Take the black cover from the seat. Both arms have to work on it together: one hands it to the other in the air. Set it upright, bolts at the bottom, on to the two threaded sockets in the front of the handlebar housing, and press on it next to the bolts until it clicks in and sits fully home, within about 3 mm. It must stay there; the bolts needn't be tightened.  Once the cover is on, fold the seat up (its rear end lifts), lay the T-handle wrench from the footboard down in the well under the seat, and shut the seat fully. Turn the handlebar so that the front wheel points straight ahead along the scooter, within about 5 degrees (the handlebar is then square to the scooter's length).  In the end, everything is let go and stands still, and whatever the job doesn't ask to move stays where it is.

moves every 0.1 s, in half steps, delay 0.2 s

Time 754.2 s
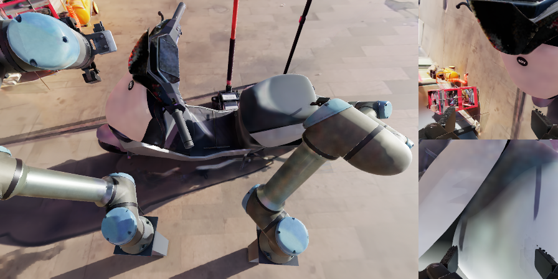C557 R637718435450565557443426535088 L416591380470559575523580445088

R495502503
R495502503
R495502503
R495502503
R495502503
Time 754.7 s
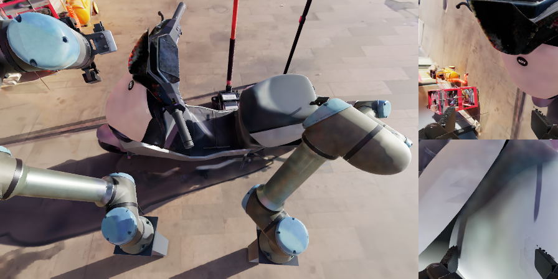C557 R636718435450565557443426535088 L416591380470559575523580445088

R495502503
R495500503
R493502502
R493502502
R495502503
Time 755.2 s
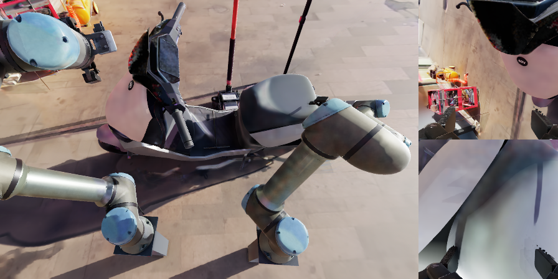C557 R636718436450565557443426535088 L416591380470559575523580445088

R495500503
R493500505
R500500500
hold
R501500498
